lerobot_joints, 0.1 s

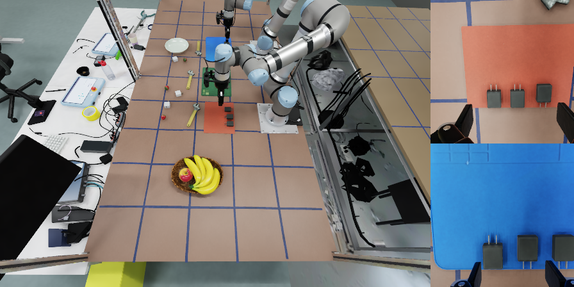R joints 72 -107 138 -121 -90 -21, 338 -343 114, 0 0 -100, 5 -100 0, 70. L joints -68 -77 -122 -72 90 22, 394 393 201, 0 0 -100, 1 -100 0, 89. Camera 438 1133 1019, -2 -48 -88, -100 -1 3
{"right_j1.pos": 71.5, "right_j2.pos": -107.2, "right_j3.pos": 138.0, "right_j4.pos": -121.1, "right_j5.pos": -89.6, "right_j6.pos": -20.9, "right_grip.pos": 80, "left_j1.pos": -67.6, "left_j2.pos": -77.0, "left_j3.pos": -121.7, "left_j4.pos": -72.0, "left_j5.pos": 90.5, "left_j6.pos": 22.0, "left_grip.pos": 100}

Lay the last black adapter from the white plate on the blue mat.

{"right_j1.pos": 66.1, "right_j2.pos": -105.2, "right_j3.pos": 125.7, "right_j4.pos": -110.8, "right_j5.pos": -89.5, "right_j6.pos": -26.3, "right_grip.pos": 100, "left_j1.pos": -67.6, "left_j2.pos": -77.0, "left_j3.pos": -121.7, "left_j4.pos": -72.0, "left_j5.pos": 90.5, "left_j6.pos": 22.0, "left_grip.pos": 100}
